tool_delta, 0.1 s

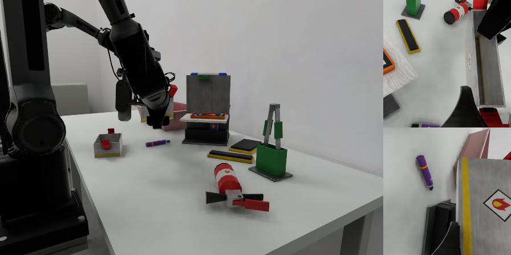R -85 97 687, -2 35 94, -1 -94 35, 73. L -138 63 781, 41 56 -72, -77 -21 -60, 53. Camera 243, 0 22 97, 100 0 0

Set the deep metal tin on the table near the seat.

R499500500500499501459 L500499508500500501499
